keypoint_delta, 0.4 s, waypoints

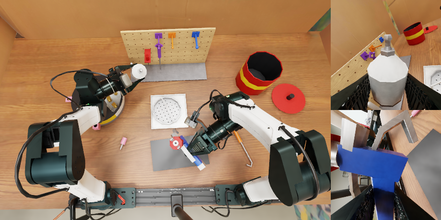R 71 649 82, -77 39 -51, 15 88 45, 28. L -110 608 363, 84 6 53, 43 51 -75, 52. Camera 801, -1 94 34, 100 1 0

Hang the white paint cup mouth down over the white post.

R500500500504525512496476487 L462511574486459527515531473
